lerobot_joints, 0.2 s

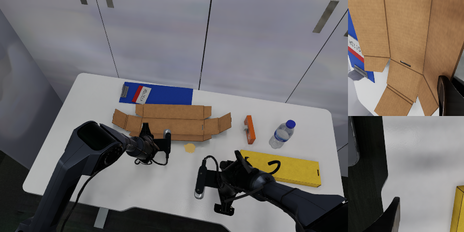R joints 38 105 -50 -11 33 -42, 253 -126 171, 11 -1 -99, 99 0 11, 99. L joints -30 140 -68 95 31 -41, 431 181 53, 55 24 -80, -80 -14 -59, 4. Camera 17 -16 958, 51 10 -85, 19 -98 0
{"right_j1.pos": 38.1, "right_j2.pos": 104.9, "right_j3.pos": -50.1, "right_j4.pos": -10.6, "right_j5.pos": 33.2, "right_j6.pos": -42.3, "right_grip.pos": 99, "left_j1.pos": -30.2, "left_j2.pos": 139.7, "left_j3.pos": -68.4, "left_j4.pos": 95.0, "left_j5.pos": 30.9, "left_j6.pos": -40.7, "left_grip.pos": 4}

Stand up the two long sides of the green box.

{"right_j1.pos": 38.1, "right_j2.pos": 104.9, "right_j3.pos": -50.1, "right_j4.pos": -10.6, "right_j5.pos": 33.2, "right_j6.pos": -42.3, "right_grip.pos": 100, "left_j1.pos": -30.8, "left_j2.pos": 138.4, "left_j3.pos": -67.0, "left_j4.pos": 90.0, "left_j5.pos": 28.3, "left_j6.pos": -36.3, "left_grip.pos": 0}
